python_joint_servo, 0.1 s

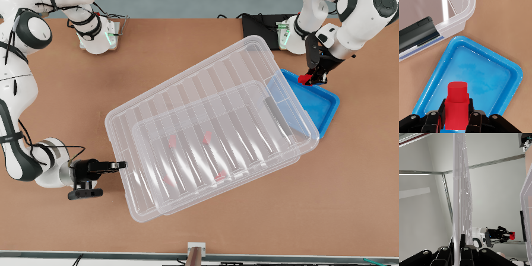R joints -15 64 27 -69 84 88 -32, 712 -223 309, -7 94 34, -14 33 -93, 10. L joints -15 -32 5 -158 -7 128 88, 351 445 242, 1 -15 -99, -100 6 -2, 32. Camera 865 35 1058, -33 -2 -94, -1 100 -2
right.servo_j([-0.253, 1.123, 0.475, -1.197, 1.462, 1.536, -0.551])
right.gripper.move(0.010)
left.servo_j([-0.260, -0.559, 0.086, -2.759, -0.117, 2.241, 1.542])
left.gripper.move(0.032)

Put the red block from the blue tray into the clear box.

right.servo_j([-0.253, 1.123, 0.475, -1.197, 1.462, 1.536, -0.550])
right.gripper.move(0.001)
left.servo_j([-0.310, -0.356, 0.105, -2.547, -0.253, 2.244, 1.502])
left.gripper.move(0.000)
